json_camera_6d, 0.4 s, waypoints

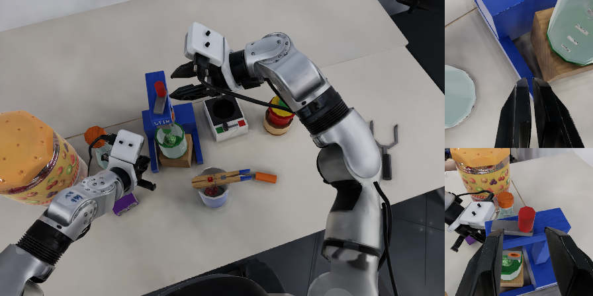R -77 -107 506, -91 15 39, 2 -92 40, 33. L -170 25 666, 26 -33 91, 94 32 -15, 2. Camera 680, 0 -40 -92
{"right": {"position": [-0.077, -0.107, 0.506], "rotation": [-0.412, -0.374, -0.831, 0.023, -0.916, 0.401], "gripper": 0.033}, "left": {"position": [-0.170, 0.025, 0.666], "rotation": [0.238, -0.887, -0.396, 0.935, 0.319, -0.153], "gripper": 0.002}}

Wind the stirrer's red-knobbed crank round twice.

{"right": {"position": [-0.075, -0.111, 0.506], "rotation": [-0.416, -0.379, -0.827, 0.036, -0.915, 0.401], "gripper": 0.032}, "left": {"position": [-0.170, 0.026, 0.665], "rotation": [0.240, -0.886, -0.397, 0.935, 0.321, -0.152], "gripper": 0.001}}
